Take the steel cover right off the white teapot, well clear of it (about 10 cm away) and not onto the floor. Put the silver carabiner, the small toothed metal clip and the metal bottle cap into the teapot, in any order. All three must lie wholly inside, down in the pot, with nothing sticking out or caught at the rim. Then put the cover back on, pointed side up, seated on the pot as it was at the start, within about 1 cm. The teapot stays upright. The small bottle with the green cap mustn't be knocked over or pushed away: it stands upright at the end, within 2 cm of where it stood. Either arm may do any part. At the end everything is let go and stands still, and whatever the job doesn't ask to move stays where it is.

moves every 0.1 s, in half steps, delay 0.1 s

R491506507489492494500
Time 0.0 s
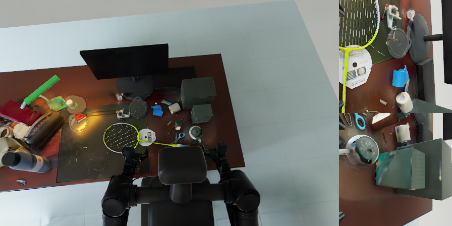C571 R569807313484556581598503518107e588750190 L459807307510557582599498488107e449748183

R482510516480482487500
R473496531482478485500e568550576
R473496535482478487500e568554592
R473498535480476485493
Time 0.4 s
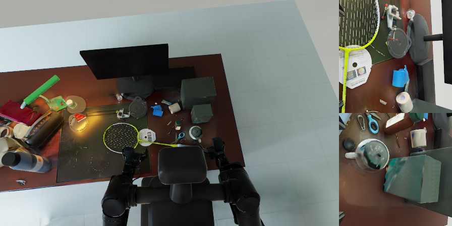C571 R566811314481570569596499528107e595756199 L459807307510557582599498488107e449748183

R473496537482476485493
R471494536482476487492
R475496537482478487500
R475498537482478485500
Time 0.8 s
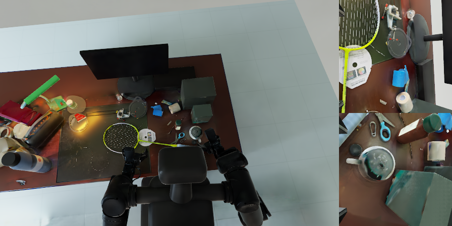C571 R561814318479584549589496545098e603766223 L459807307510557582599498488106e449748183

R475500535480478485500
R481502536478478483495
R491504535471476480495e589436711
R494498540469474477494e570428718
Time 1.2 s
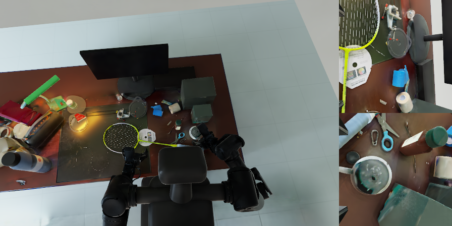C571 R553817320478590537582497557094e609766247 L459807307510557582599498488106e449748183

R504492543469476475500e548426705
R514490546475482476500e528428676
R520488543486490482500e519440620
R516492541496494487500
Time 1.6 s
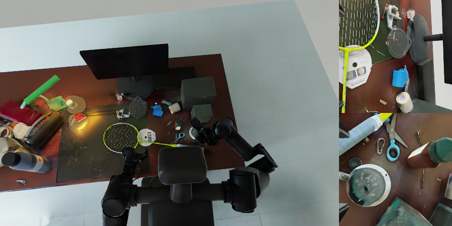C571 R552817323483596520574499567092e615758269 L459807307510557582599498488106e449748183

R498500516493492493500
R490502513491492493500e487478553
R488502512491490493500e490470555
R496502516491490493500
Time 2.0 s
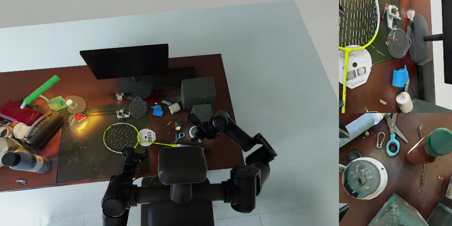C571 R551817326487598513571500571092e614753280 L459807307510557582599498488106e449748183

R498498512495496495500
R497498506
hold
hold
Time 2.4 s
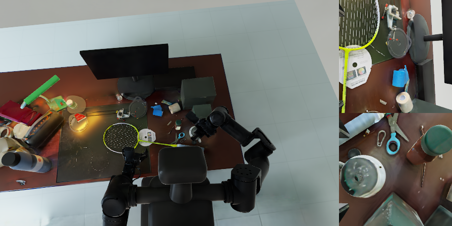C571 R551817328490599510569500573092e611751287 L459807307510557582599498488106e449748183

hold
R499518510493498493500
R499530518490500488500
R501522522491500489500
R500518516493500493500e485476534
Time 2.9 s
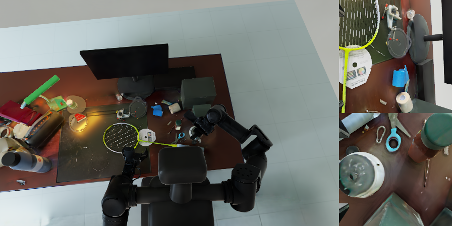C571 R551821330495600505569500573092e609749290 L459807307510557582599498488106e449748183

R500520512497498493500e492476529
R505518511499498494500
R503514508
R499512506496500497500
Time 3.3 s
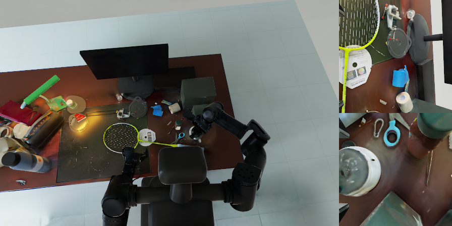C571 R551825332499600502568500573092e606746295 L459807307510557582599498488106e449748183

R498508502e499476520
R498508502e507472519
R509508505
R508510503
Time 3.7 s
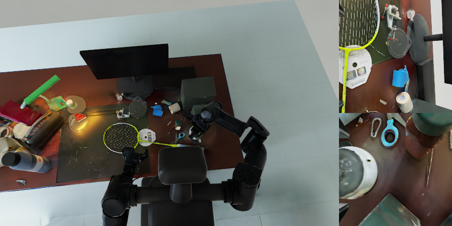C571 R551827332499600500568501573092e606743298 L459807307510557582599498488106e449748183

R504508501
R502504500500500500494e507482511
R502502500500500500494e507482511
R508498503502500498488
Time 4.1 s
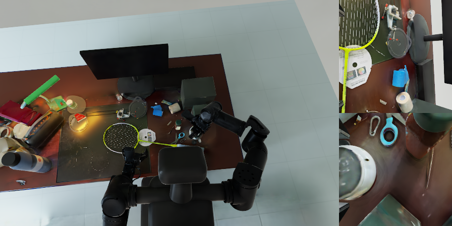C571 R551829332499600500568501573089e606742299 L459807307510557582599498488106e449748183

R502498502502500500488
R500500498500500500488
R500500498500500500488
R500500500500500500488
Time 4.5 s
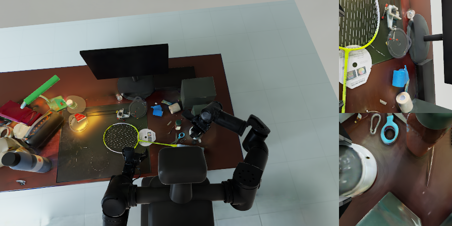C571 R551829332499600501568500573076e607741299 L459807307510557582599498488106e449748183

R500500500500500500494
R500500500500500500494
R500500500500500500494
R500500500500500500504
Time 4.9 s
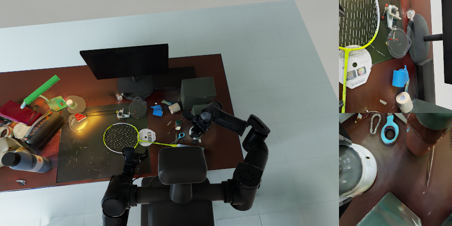C571 R551829332499600501568500573076e607741299 L459807307510557582599498488106e449748183

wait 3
R500498500
hold
R500496500e504478513
Re504478515
R505496505
R501498504
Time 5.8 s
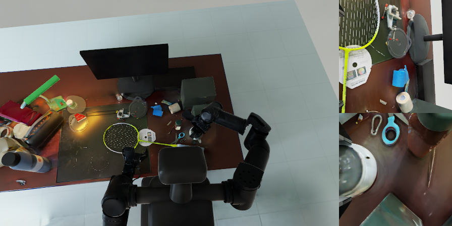C571 R551828332500600500568500573076e607738301 L459807307510557582599498488106e449748183

hold
hold
hold
R498498500
hold
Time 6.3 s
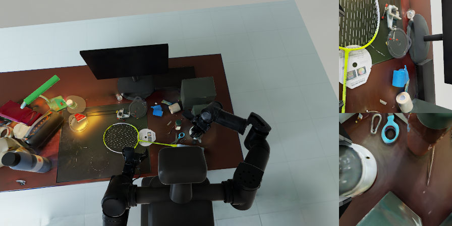C571 R551828332500600500568500573076e607738301 L459807307510557582599498488106e449748183

hold
R500498500
Re501484510
Re501484510
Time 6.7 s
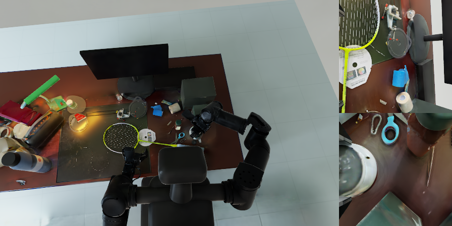C571 R551828332499600500568500573076e607738301 L459807307510557582599498488106e449748183

R506496503
hold
hold
hold
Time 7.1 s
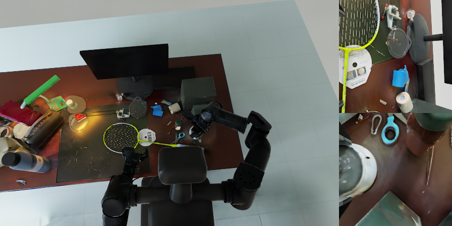C571 R551828332500600501568500573076e608736302 L459807307510557582599498488106e449748183

hold
hold
hold
hold
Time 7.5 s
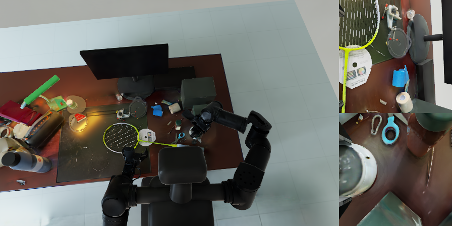C571 R551828332500600501568500573076e608736302 L459807307510557582599498488106e449748183

R500498500
hold
R500496502
Re499488508
